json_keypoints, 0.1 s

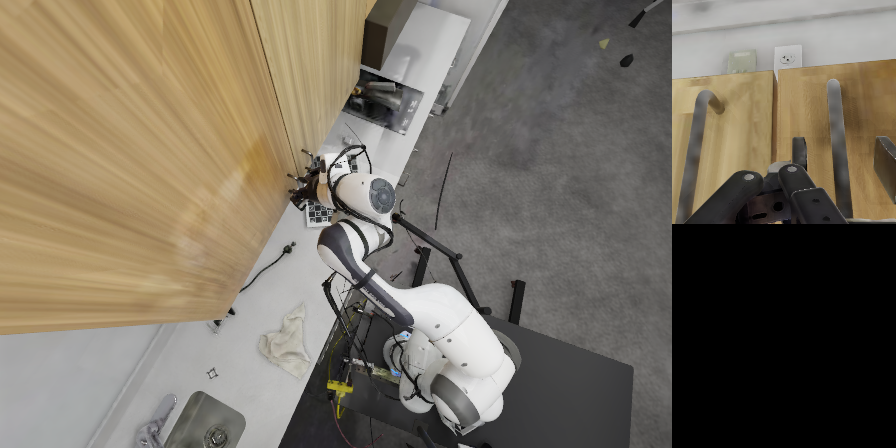R 543 -353 580, 69 -16 -70, 22 98 0, 44. Camera 317 -65 1337, 10 -28 -96, -94 -35 0
{"arm": {"points": [460.1, -333.6, 664.6, 536.2, -384.0, 580.3, 550.4, -321.3, 580.2]}}

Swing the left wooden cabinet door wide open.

{"arm": {"points": [460.4, -333.9, 663.8, 537.2, -382.6, 579.9, 550.7, -324.0, 579.8]}}
